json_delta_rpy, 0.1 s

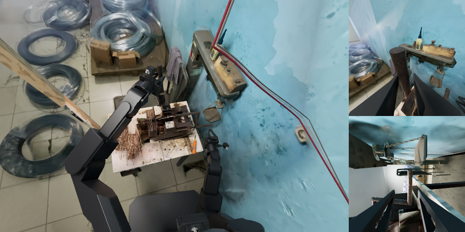R 616 -254 91, 98 -10 -15, -15 -2 -99, 49. L 789 58 424, 77 -62 -14, -63 -78 -2, 31. Base. Camera 298 115 982, 44 -16 -88, -11 -99 12

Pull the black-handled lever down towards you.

{"right": {"grip": 0.50}, "left": {"position": {"x": -12.1, "y": -3.3, "z": 0.9}, "rotation": {"roll": 2.6, "pitch": -2.4, "yaw": -1.8}}, "base": {"forward": 0.1, "left": 0.0, "turn_left": 0.1}}
